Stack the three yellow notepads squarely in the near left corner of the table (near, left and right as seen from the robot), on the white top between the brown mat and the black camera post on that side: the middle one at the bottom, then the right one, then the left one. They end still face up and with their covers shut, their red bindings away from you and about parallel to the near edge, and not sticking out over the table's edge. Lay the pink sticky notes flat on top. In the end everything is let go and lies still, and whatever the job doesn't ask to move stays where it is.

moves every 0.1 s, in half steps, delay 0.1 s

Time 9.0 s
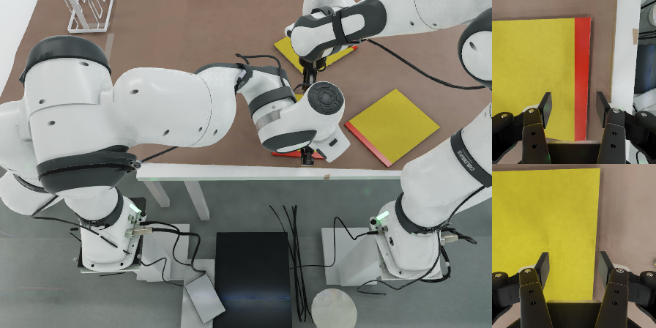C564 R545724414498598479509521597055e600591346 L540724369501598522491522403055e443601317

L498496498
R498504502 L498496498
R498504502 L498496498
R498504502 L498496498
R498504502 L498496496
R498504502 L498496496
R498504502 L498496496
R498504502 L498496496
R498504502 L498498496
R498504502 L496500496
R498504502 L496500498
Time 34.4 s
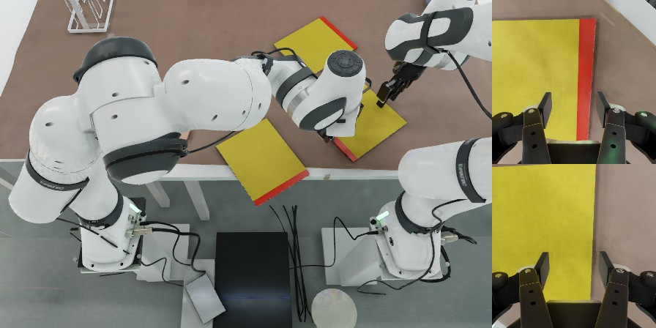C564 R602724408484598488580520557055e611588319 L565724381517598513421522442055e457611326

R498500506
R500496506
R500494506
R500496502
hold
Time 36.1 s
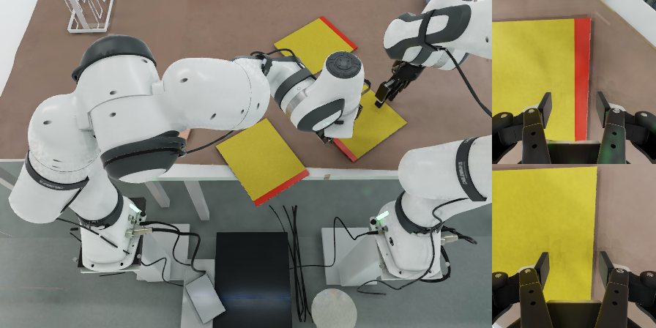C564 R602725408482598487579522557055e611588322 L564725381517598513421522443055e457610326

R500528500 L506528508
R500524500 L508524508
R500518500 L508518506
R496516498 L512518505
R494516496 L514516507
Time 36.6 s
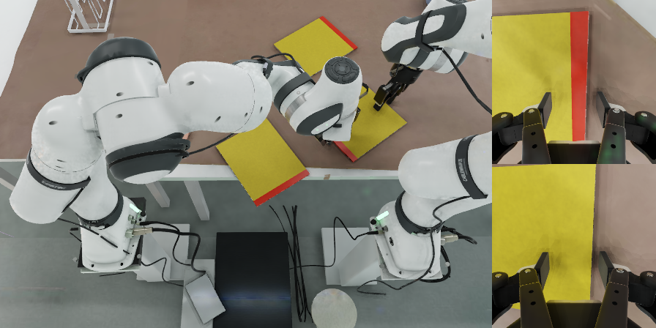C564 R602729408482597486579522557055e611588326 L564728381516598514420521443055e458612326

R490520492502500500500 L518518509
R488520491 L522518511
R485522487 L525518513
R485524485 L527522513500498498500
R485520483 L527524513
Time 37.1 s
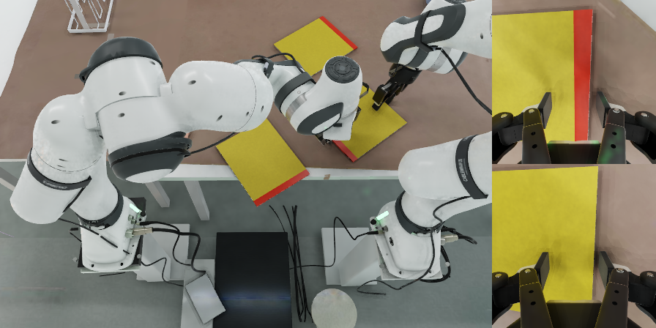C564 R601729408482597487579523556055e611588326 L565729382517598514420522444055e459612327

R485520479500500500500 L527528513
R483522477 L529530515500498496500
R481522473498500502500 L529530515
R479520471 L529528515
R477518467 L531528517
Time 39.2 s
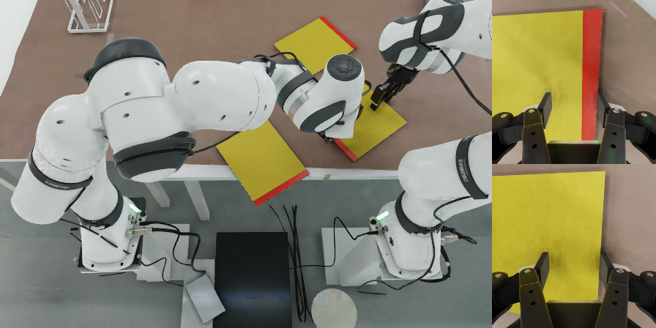C564 R599729409481597487579523556055e611588326 L567728384518597514420523444055e460613327

hold
L502504498
L502506498
L500504500
Le500500508
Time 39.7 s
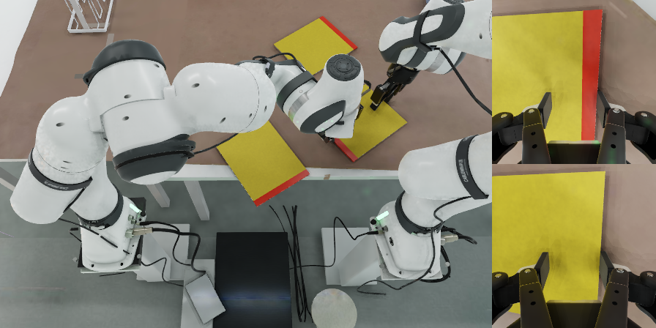C564 R599729409481597487579523556055e611588326 L567728383518597514421523444055e460613326

hold
R498500496 L506500504
R494502494 L508502508
R489502488498500500500 L515502511500500498500
R485502485 L519502517502500496500
R481500481496500502500 L523498521
R477496477 L527496525504498494500
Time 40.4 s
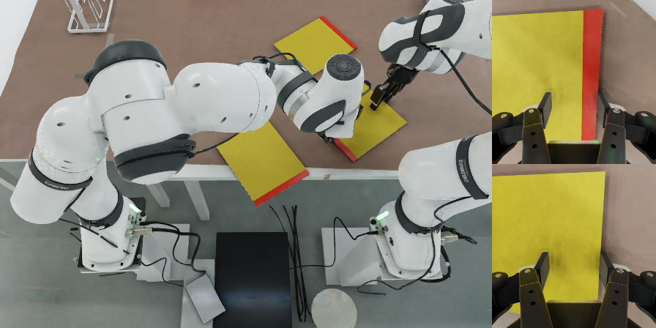C564 R599729409481597487579523556055e611588326 L567729383518597514421522443056e460613327

R475482475494500504500 L529482525506498492500
R473466475494500506500 L529466527506498492500
R473452473492500506500 L531452527508498490500
R471442471492500508500 L533436529507500488500
R471442469492500508500 L535426529509500488500
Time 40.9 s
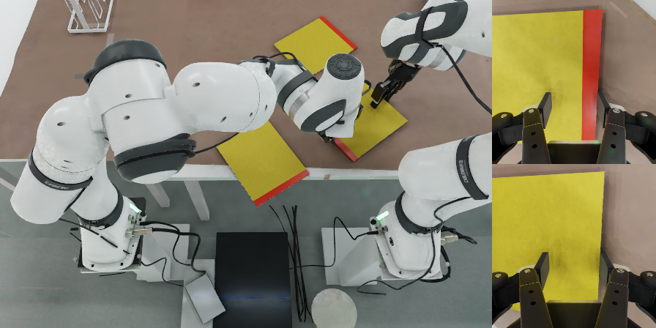C564 R599726409479597486579525556055e611588325 L567728384518597514421522443056e460613327

R470446465492498506500 L535420529509500488500
R472462461492498504500 L533430529509500488500
R472478459492498502500 L531442529512500489500
R474490459492498502500 L531452531512500489500
R476496457492500502500 L529458533512498489500
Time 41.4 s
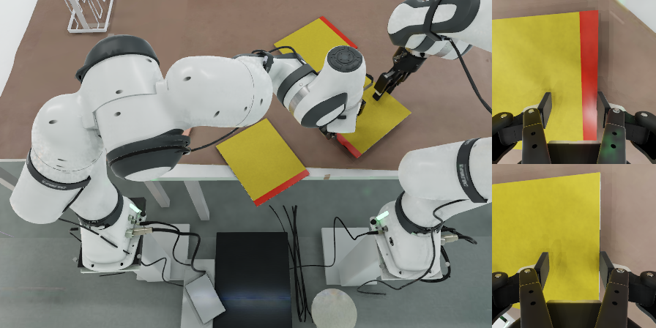C564 R598718410477596486578527556055e612588320 L567723383519597513421523443056e458611327

R476496457492500502500 L529458533512498489500
R476496457492500502500 L529458533512498489500
R476496459492500502500 L529458533512498489500
R476496459492500502500 L529458533512498489500
R466494457490494502500 L523456527514494489500
R458492456490490502500 L517454521513490487500
R442488452488482505500 L507450514515482487500
R430486451486476507500 L498448508517476485500
R416484448486470507500 L490444500517470483500
R406484448484466507500 L484444495519466481500
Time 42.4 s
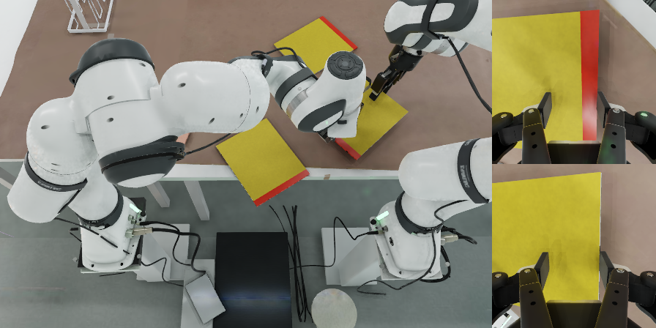C564 R594717409477596483573529562055e612588320 L565722380518597517425524438056e456610323

R400488446484462509500 L478446493517462479500
R395490444482462509500 L474448493517462479500
R394496445482462507500 L472454495515462481500
R394500445482462507500 L470460499515462483500
R394504445484460505500 L470466501515460485500
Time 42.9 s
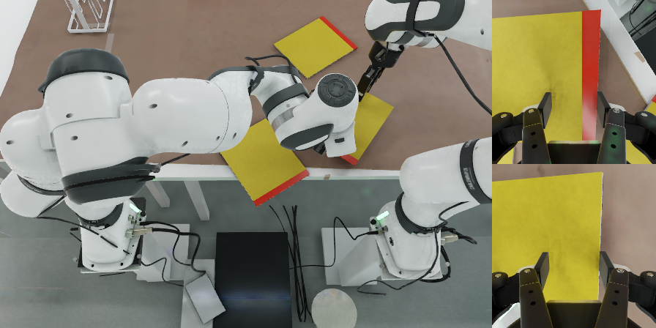C564 R580713406479595476557532576055e612588321 L557717372517595526443531424056e448605314

R395506444484460505500 L468472505513460487500
R395508442484460503500 L466478507514460491500
R397508442484460503500 L460482512514460493500
R399506442484462503500 L459486516516458495500
R401506442486462501500 L457488520518458497500
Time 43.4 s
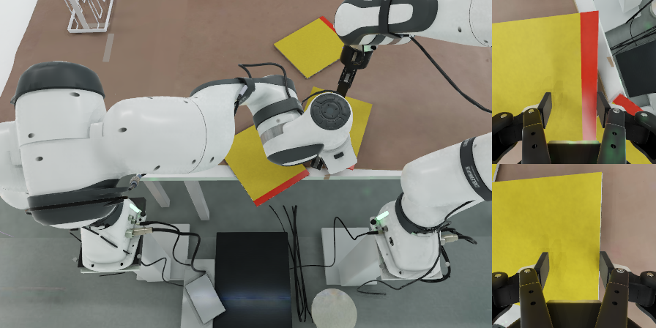C564 R563713402486594469535534587055e609588327 L551715363514595529464532413056e440603306

R403504442486462501500 L453492524520458499500
R405504442486462501500 L451496526520456501500
R409504442486460499500 L449498528520456501500
R411504442486460497500 L447498530520456503500
R415504442488460497500 L445500532520456503500
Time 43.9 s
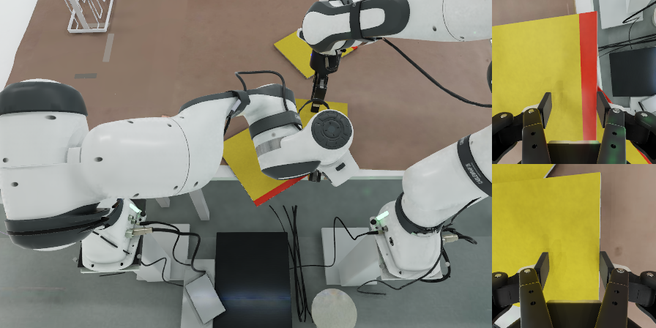C564 R546713397493593465513536592055e605588333 L544713355506594532486533407056e436603299

R419504441488460495500 L443500532520456503500
R425506441490458492500 L441502535520454503500
R429506443490458490500 L440502537520454503500
R431506443489458488500 L438502537520454503500
R434506445491458488500 L434502539520454505500
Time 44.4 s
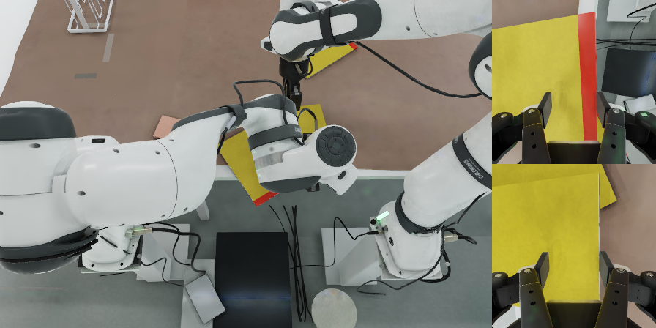C564 R528713391500592462490538592055e599590340 L537713350497594534508534406056e432606292

R436506445491458488500 L432504539518454505500
R436506445491458488500 L430504539518454507500
R438506445491458488500 L428504539518454507500
R442506446493460488500 L428504539518456509500
R464506458493470488500 L438504545518466509500
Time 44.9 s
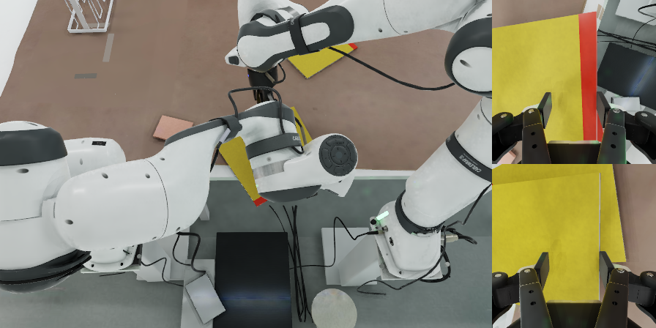C564 R512713384510592462468539586055e592593348 L530713346489594534530535411056e430608287

R472506461493472488500 L440506547516468509500
R478506463496474490500 L442506547516470509500
R482504465496476490500 L440508547516470509500
R487508467496478490500 L442510545516472509500
R493508468497482488500 L444512544516476509500
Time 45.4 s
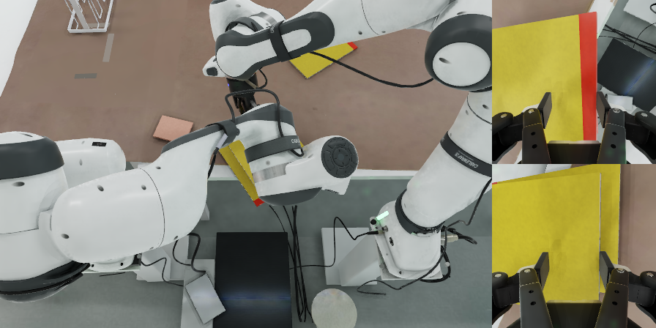C564 R503714380516591463456541580055e586597353 L525713345483593532542536417056e429610284

R499510472497484488500 L446514546517478511500
R503510476497486488500 L448514546515482511500
R507512478497488488500 L450518546515484511500
R511514479498490490500 L452522546514484509500
R515512481498492490500 L452522548514486509500
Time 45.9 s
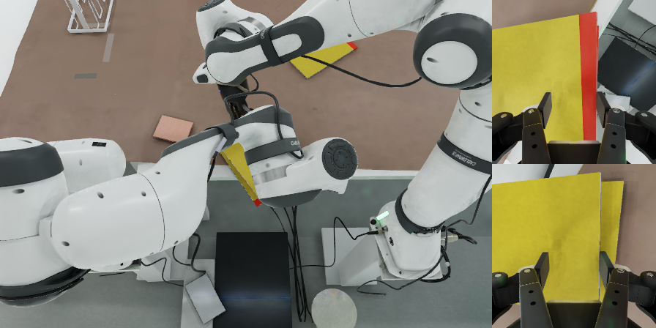C564 R499715377519591463451542577055e582599355 L524714344481593532548537420056e429611283

R517512483500492490500 L454526548515488511500
R517512485500494490500 L452528548515488511500
R517508485500494490500 L454528548513488511500
R517506485502494492500 L454526550513488511500
R519504487502494492500 L454524552513490511500
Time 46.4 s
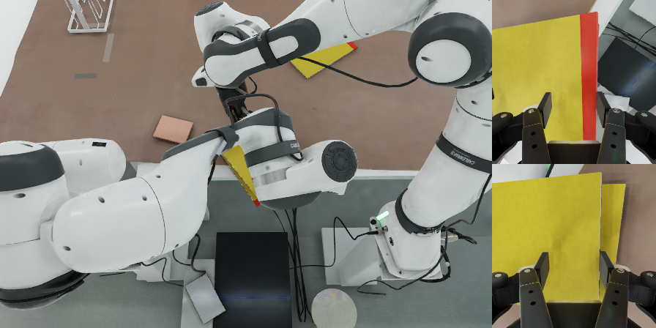C564 R499717377521590462450543575055e581600356 L523714344481593532549537421056e429611282

R519502487502496492500 L456522552513490511500
R519502485502496492500 L456522552513490511500
R519502485502496492500 L456522552513490511500
R519502485502496492500 L456522552513490511500
R519502485502496492500 L456522552513490511500
R517506487502496492500 L454528552513490511500
R516510489502496492500 L452536554513490511500
R514516493502498492500 L450542556513492511500
R512520495502498492500 L449548560512492509500
R512524497502500492500 L451550562514494509500
R512524497502502492500 L451550564514494509500
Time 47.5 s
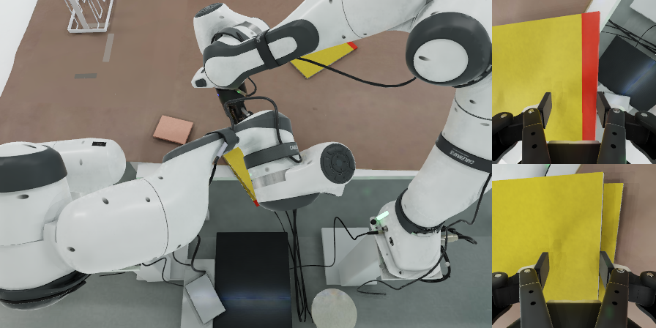C564 R498719377521590463450543575055e580601357 L522717344480593532549537421056e430612282

R514520495502502492500 L453542562514496509500
R514518493502500492500 L455538562512496509500
R514516493502500492500 L457536562512496509500
R514516493502500492500 L457538562512496509500
R514516493502502492500 L457540562512498509500
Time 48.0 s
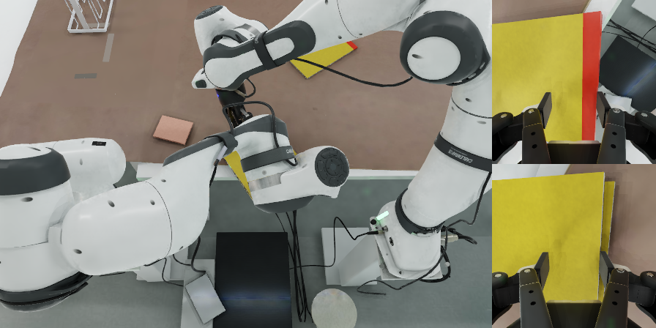C564 R498722379520590462450543576055e579602359 L521721345480593532549538421056e430612282

R514518493502502492500 L455540564512498509500
R514516493502502490500 L455536562512498509500
R514512491502502490500 L457530560512498509500
R516508489502500490500 L459526560512498509500
R515506487502500490500 L460524558512498509500
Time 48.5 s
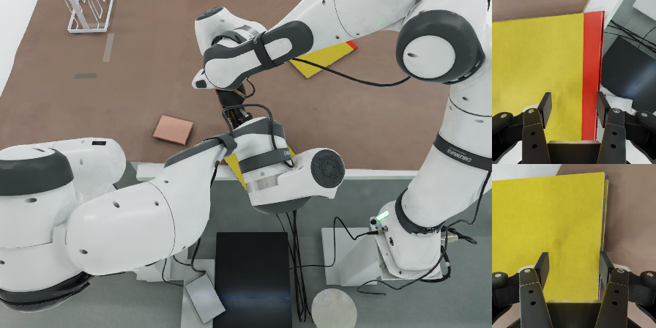C564 R497723380520590462451543576055e579603360 L520724345481593533549538421056e431613282

R517504487502500490500 L460522558512498509500
R517504487502500490500 L460522558512498509500
R517504487502500490500 L460522556512498509500
R517504487502500490500 L460522556510498510500
R517504485502500490500 L460520556510498510500
R519508485502500490500 L462524556510498510500
R519510485502500490500 L462526556512498509500
R519514485502500490500 L464530556512498509500
R519518485502500490500 L464532556513496511500
R519520487504500492500 L464534558513496511500
R519520487504500492500 L464532558512496509500
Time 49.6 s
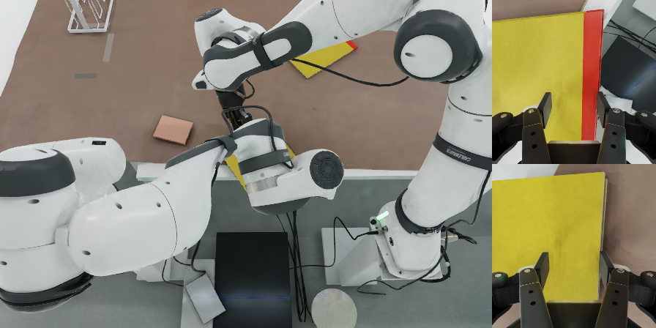C564 R497725380520590461451543576055e578604361 L520725345481593533549538421056e431613281

R519516485504500492500 L466528558512496509500
R521516485504500492500 L466524558512496509500
R521516485504500492500 L466524556512496509500
R521516485504500492500 L466524556512498509500
R521516485504500492500 L466524556512498509500
R521516485504500492500 L466524556512498509500
R521516485504500492500 L466524556512498509500
R521516485504500492500 L466524556512498509500
R519514487504500492500 L470522551512496509500
R518514489504498492500 L472520547512496509500
R514512491504498492500 L478518539510496510500
R510510496504498492500 L483514531510494510500
R506508500504498492500 L489512521510494510500
R502506504504496494500 L494508510508494510500
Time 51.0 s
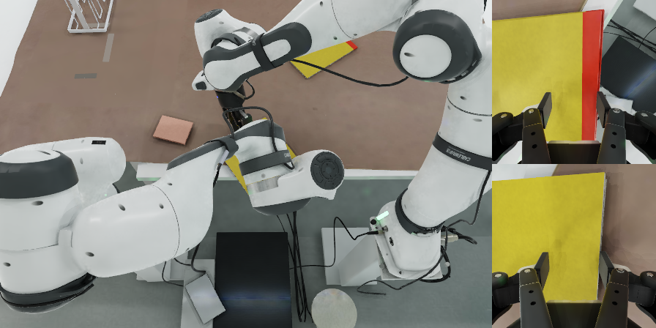C564 R497725380520590462451543575055e578604361 L520726345480592533549538422056e432614281

R498502510506496494500 L496506502508492508500
R495500516506496494500 L500506496508492508500
R491496520508498496500 L502504490506492506500
R489492524508498498500 L502502490504492504500
R489478528510498498500 L500492492502490504500
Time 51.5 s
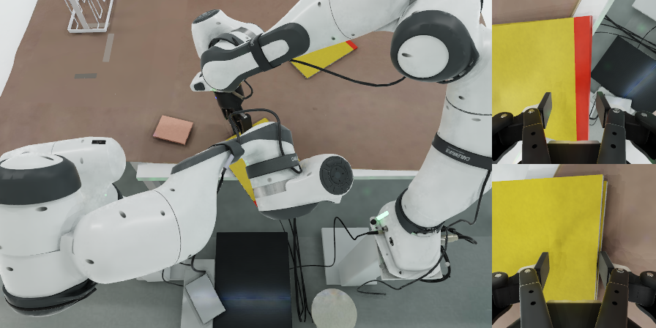C564 R497725380522590462450544575055e577605361 L523724343480592533548539422055e433615280

R489466530512498499500 L496480494500490502500
R498452544514504499500 L494466504500486498500
R510442556514508501500 L495456512502484494500
R531446573514516499500 L491466524504478490500
R550454588514522497500 L487478533503472488500
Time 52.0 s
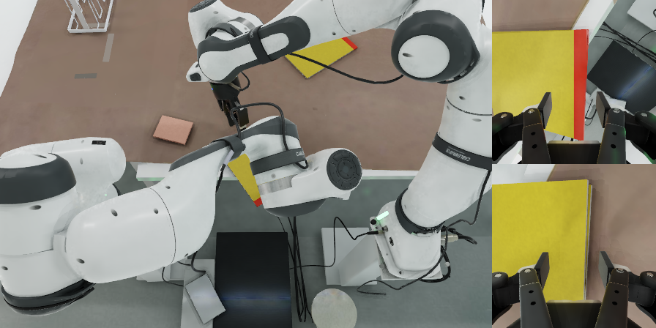C564 R494719385519591464450540576055e578604361 L527717342482593532552537423055e432614280

R556464588512526497500 L486492537503470488500
R560474587510528498500 L482502547505470488500
R560480581508530498500 L482510553507468486500
R561482579506532498500 L483512561509468484500
R546484554506526500500 L480516551508474490500
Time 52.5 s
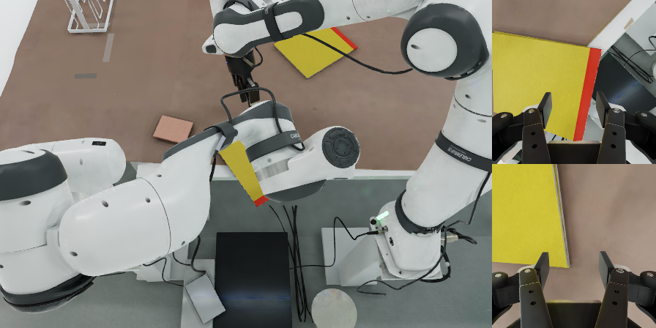C564 R503715402515593466461537584055e583602362 L529711347488594530566531431055e431613281

R544482552504526500500 L480516555508474490500
R546482554506528500500 L483516561509470488500
R553482566506532502500 L483516571509468486500
R542484552506528502500 L481516561510472490500
R544484554506528502500 L479518565508472490500
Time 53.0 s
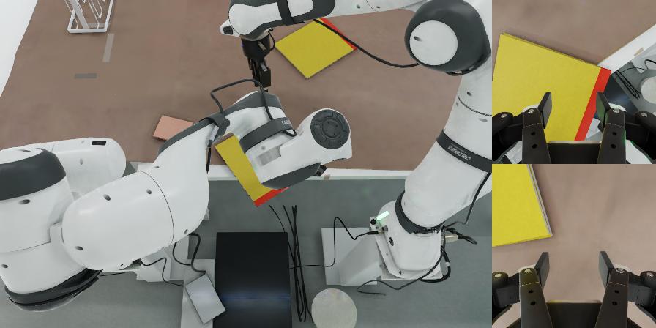C564 R512714414511593466473536590055e586601363 L530710355493595530577524441055e431613281

R547486558506530502500 L479518569507470488500
R553486566506534502500 L477518577507466486500
R542486552506528502500 L475520565506472492500
R544488554506528502500 L475520567506470492500
R545488558506530502500 L477520571504468490500
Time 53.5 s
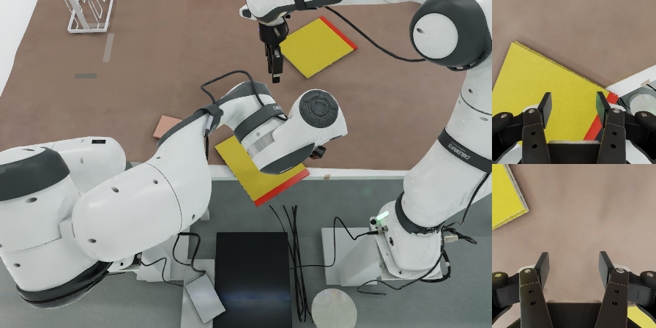C564 R521714425506594466487534593055e590601365 L531709364499596529586516452055e433614282

R551488566508534502500 L477520581503464486500e525504513
R540486552506528502500 L473522567504472492500
R542488554506530502500 L473524569502470492500
R546488556506532502500 L475524569498468490500
R553490564506534502500 L477524575497466486500
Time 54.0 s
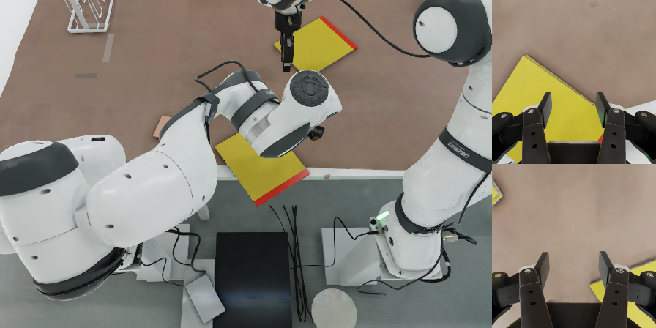C564 R530713435501595467501533595055e593601367 L531709375503595530593508465055e437614285

R559490570506538502500 L478528585495464486500
R563492571506538502500 L478530591493462486500
R557494568506538502500 L480534585491462486500
R557498568506538502500 L486536585487462487500
R555500570506540500500 L492534586485462485500
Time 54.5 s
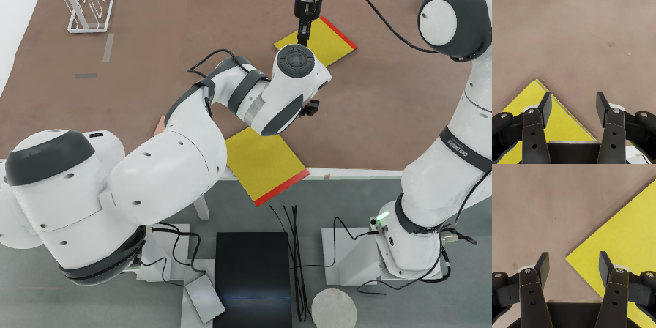C564 R542713447495595470519530593055e596601368 L530709391507595530599498483055e444614290

R551502566506538500500 L497532580485464485500
R549506566506536500500 L500530582483464485500
R549510566506536500500 L504530584483464485500
R547512566506536500500 L504530584483464487500
R547512564504538502500 L508532586483464487500
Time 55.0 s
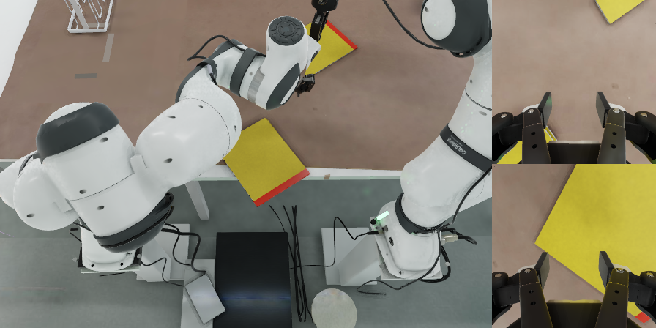C564 R554714457491596475538527589055e599602370 L530711408511596526599487503055e452614301

R545512564504538502500 L508532588481464487500
R547512564504538500500 L510532588481462489500
R530508549504528500500 L505526560484472493500
R528510547504528500500 L509526558484472493500
R528510549504530500500 L511526562484470493500
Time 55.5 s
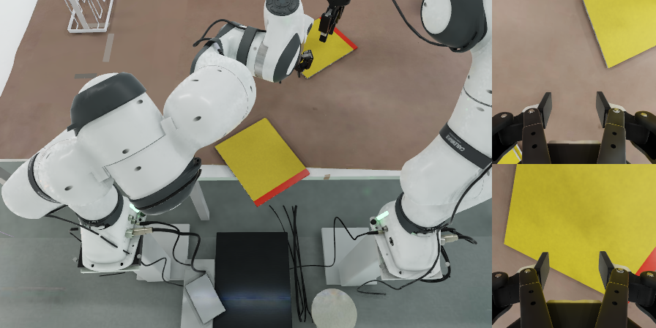C564 R563716466488597478553525581055e601604374 L532713425515596522596481521055e460616315

R534512555504534500500 L513530573482466493500
R528510547504528502500 L507528564486472495500
R528512549504528502500 L505530574486470497500
R528514549504530500500 L509532580488468499500
R528514551504532500500 L514534581488468499500
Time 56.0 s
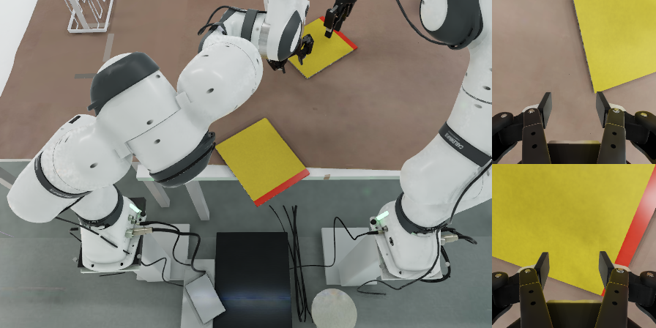C564 R569718472486597481565523572055e602606376 L535714437518597516591477535055e465619326

R524512545504528500500 L511534574490472500500
R520512541504524502500 L509538566490474502500
R516512537504522502500 L506536556492476502500
R513512533504520502500 L508532550492478502500
R511512532504518502500 L506528544494480500500
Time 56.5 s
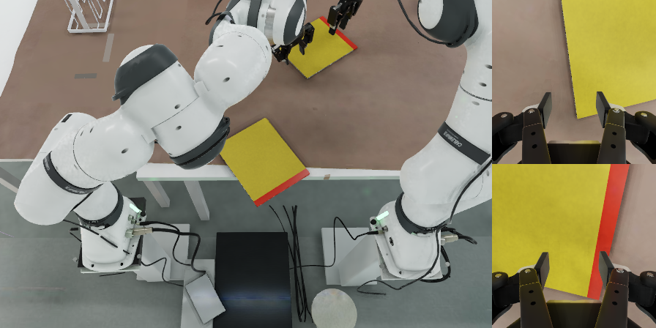C564 R574720477485598484574522564055e603608379 L537718448518597513585477547055e470625336

R509510530504516502500 L504524538494482500500
R507508528502514502500 L499522534494484500500
R507504524502514502500 L497518526494486500500
R505506522502512502500 L497518524494486500500
R505510522502512502500 L497520522494486500500
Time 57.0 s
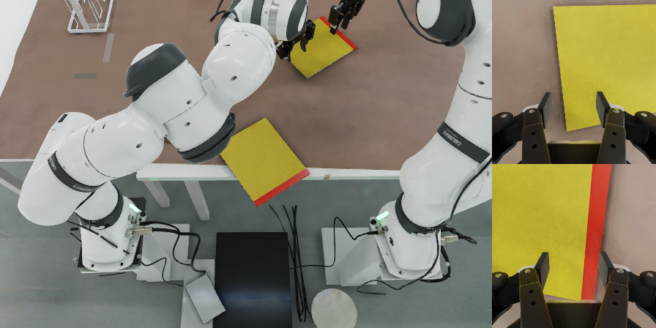C564 R575722479484598485577522560055e603609380 L539720453518597513583478551055e472629341

R505512522504512502500 L497524522494486502500
R505512522504510502500 L495524522496486502500
R503508518504510502500 L495520520496488502500
R503504516502508502500 L493516516496488500500
R501502516502508502500 L493512512496490500500
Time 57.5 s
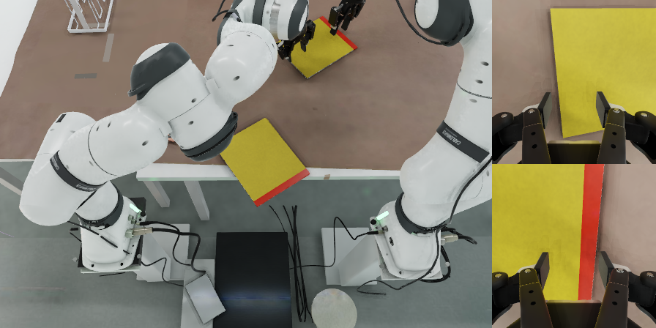C564 R576724480484598486578521559055e603610381 L540722455518598512582479553055e473631343

R501500516502508502500 L491508512496490500500
R501500516502508502500 L491508512496490500500
R501500512502506502500 L491508512496490500500
R500500508 L492506510496492500500
R498500504 L496504508498494500500
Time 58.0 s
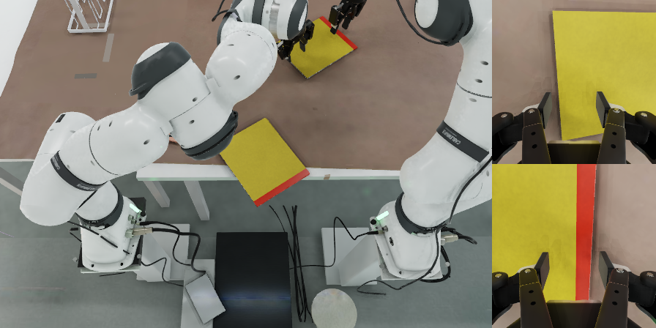C564 R576724482483598487580521557055e603610382 L539723456518598511580479556055e473632344

R496500502 L500502504
hold
hold
hold
hold
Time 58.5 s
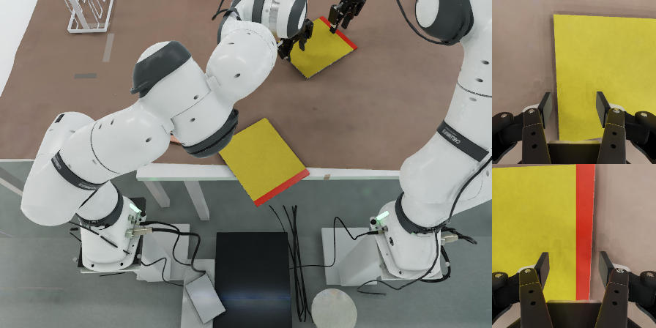C564 R576724482483598488580521557055e604611382 L539724457518598511579479557055e473633345

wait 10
L496500498
L496500500
R500506498 L496506500
R500516498 L496516500
R500524498 L496526500
R498532498 L498534500
R498528496 L502532502
R496522496 L504528504
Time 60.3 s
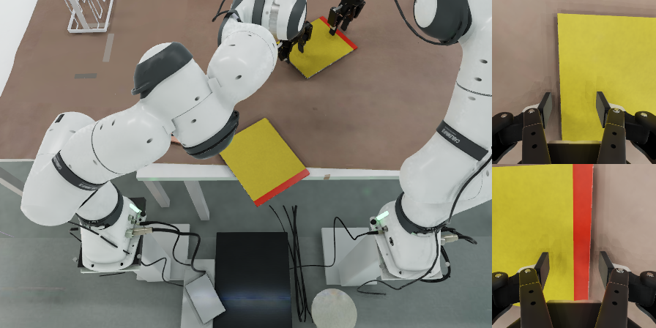C564 R576727483483598487580521556055e604612383 L538726456516598511579481557055e473633345

R496514494 L506522508
R496518494 L508518508
R494518492 L512518509
R492518490 L515518511
R487518487 L517520515
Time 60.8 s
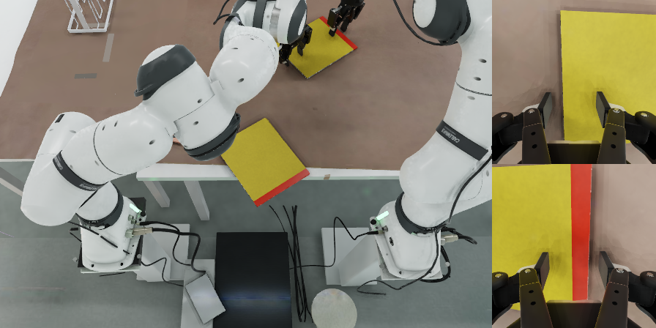C564 R576728483483598488580521556055e603612384 L538728456515598511580481557055e474634345

R485522485 L521522517502500494500
R483520483498500502500 L523522519502500494500
R483520479 L525524521502500494500
R483520477 L525522521504500494500
R481522475 L525524521
R477522471496500502500 L527524521
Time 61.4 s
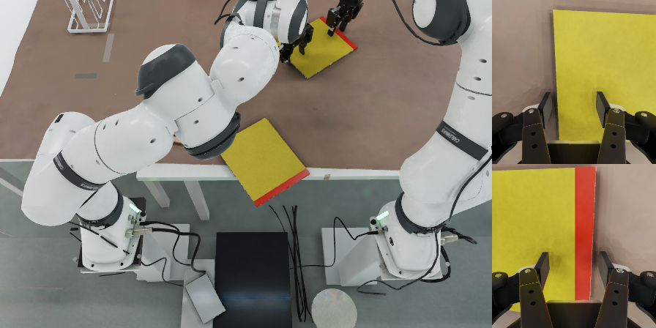C564 R574728483482598488580521557055e603612384 L539728457517598511579480557055e474635346

R475526469 L527524523
R474528465494500504500 L529526525
R472528463494500504500 L529528525502500494500
R474532461494500502500 L527526523502500494500
R472532459494500502500 L529524525504500494500
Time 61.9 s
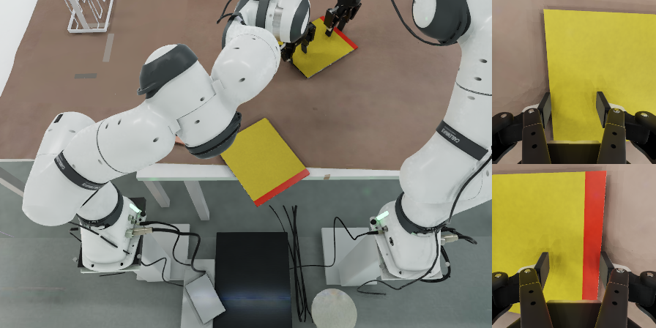C564 R573728483482598488579522557055e603612384 L541728458517598512580479557056e474636347

R472530459494500502500 L529522525504500494500
R472528459494500502500 L529522525504500494500
R472526461494500502500 L529520523504500494500
R472524461494500502500 L529520523504500494500
R472524461494500502500 L529520523504500494500
R474524461494500502500 L529518523504500494500
R474522461494500502500 L529516523504500494500
R474520461494500502500 L527516523504500494500
R500500500500500500500 L500500500500500500500
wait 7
R496500496 L504500504
R494500492498500502500 L506500508502500498500
R489502486 L511502514
R485502483496500504500 L515502517504500496500
R483500479494500504500 L519500521504500494500
R479496473492500506500 L521496527506500492500
R477482473492500506500 L523482527506500490500
R475468471490498508500 L525468529508500490500
R475454469490498508500 L527454529507500488500
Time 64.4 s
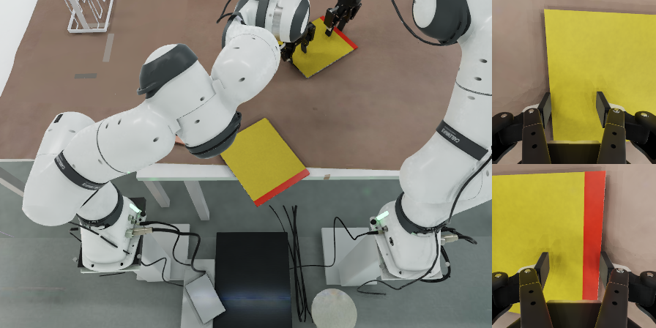C564 R573728483481597488580523556055e603612383 L541728458517598512580479557055e474636347

R473442467488498509500 L531442527507500486500
R470440463488496509500 L535436523507502486500
R468442459488496511500 L535436519507502486500
R466456457488496509500 L535446515505502486500
R464470456490496508500 L533458515505502488500
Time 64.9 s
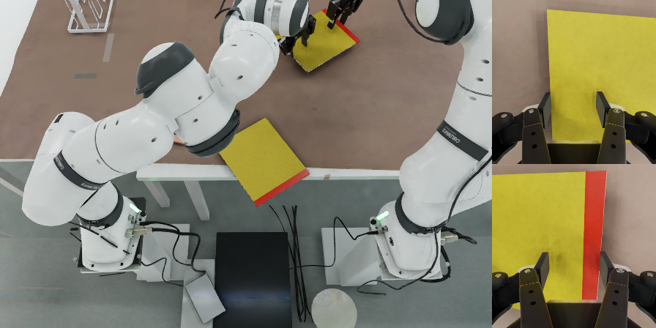C564 R573721484479597487580525555055e604611383 L541722460519597514579476557056e474635347

R462480454490496508500 L529468513506502490500
R462486454490496508500 L529472513506502490500
R462486454490496508500 L529474513506502490500
R462486454490496506500 L529474513506502490500
R462486454490496506500 L529474513506502490500
R462486454490496506500 L529474513506502490500
R456484444488500509500 L518472509506506490500
R447482436488502509500 L510468504505510488500
R437478421488510511500 L496464494505516486500
R430476407488516511500 L483460485505522484500
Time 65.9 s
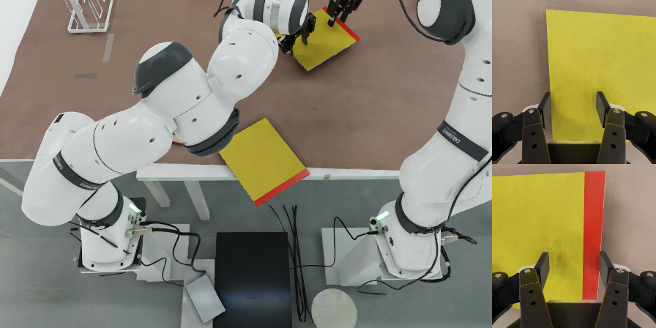C564 R573719484477597487580526554055e604610382 L540721460519597514580476555056e473633346

R421472391488522511500 L473456475507526482500
R417468381490526510500 L467454467507530480500
R412468372490528510500 L466454461507532478500
R412470368490528510500 L468456457507534478500
R414474366492530508500 L472460453505534478500
